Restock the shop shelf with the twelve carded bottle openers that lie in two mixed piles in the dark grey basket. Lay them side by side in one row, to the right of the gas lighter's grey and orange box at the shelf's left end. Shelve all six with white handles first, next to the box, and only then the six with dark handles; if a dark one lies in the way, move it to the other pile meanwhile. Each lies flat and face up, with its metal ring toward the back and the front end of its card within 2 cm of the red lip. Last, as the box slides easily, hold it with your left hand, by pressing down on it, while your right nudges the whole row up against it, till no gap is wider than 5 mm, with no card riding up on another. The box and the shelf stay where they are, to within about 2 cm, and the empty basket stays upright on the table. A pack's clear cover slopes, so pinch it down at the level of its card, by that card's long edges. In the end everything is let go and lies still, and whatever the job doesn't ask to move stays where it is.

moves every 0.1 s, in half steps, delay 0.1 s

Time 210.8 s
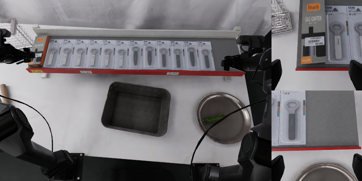C566 R598659349500587549600501497089 L380658362504583556600498496089

hold
hold
hold
hold
hold
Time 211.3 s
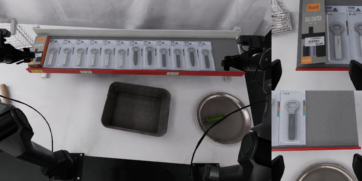C566 R598659349500587549600501497089 L380657362504583556600498496089

hold
hold
hold
hold
hold
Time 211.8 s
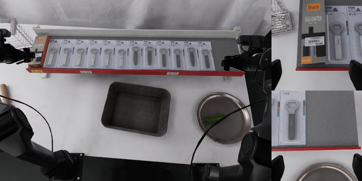C566 R598659349500587549600501497089 L380658362504583556600498496089

done
